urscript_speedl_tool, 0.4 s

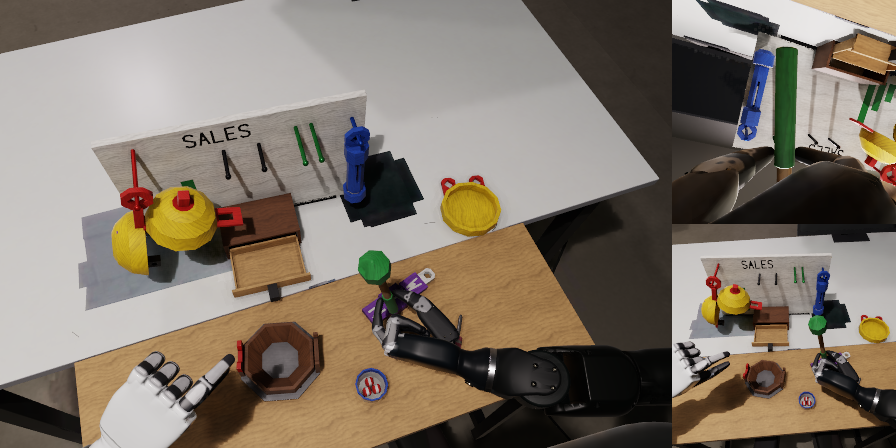R 72 715 298, -36 23 91, -88 25 -41, 14, tips -31 90 169, -32 130 175, -32 98 117, -52 101 114, -69 103 109. L -124 616 172, 67 14 72, 28 -96 -7, 45, tips -7 80 174, -7 142 186, 6 98 122, 25 101 123, 44 103 122. Camera 862, 0 87 50, 100 0 0

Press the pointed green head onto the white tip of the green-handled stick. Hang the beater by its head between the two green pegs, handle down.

speedl(in_tool([-0.005, 0.018, 0.097, 0.49, 0.19, 0.36]), a=5) # right
rq_move(255) # right
set_thumb([0.000, 0.000, 0.000]) # right
set_index([0.000, 0.000, 0.000]) # right
set_middle([0.000, 0.000, 0.000]) # right
set_ring([0.000, 0.000, 0.000]) # right
set_little([0.000, 0.000, 0.000]) # right
speedl(in_tool([-0.003, -0.002, 0.002, 0.01, 0.00, 0.00]), a=5) # left
rq_move(146) # left
set_thumb([0.000, 0.000, 0.000]) # left
set_index([0.000, 0.000, 0.000]) # left
set_middle([0.000, 0.000, 0.000]) # left
set_ring([0.000, 0.000, 0.000]) # left
set_little([0.000, 0.000, 0.000]) # left
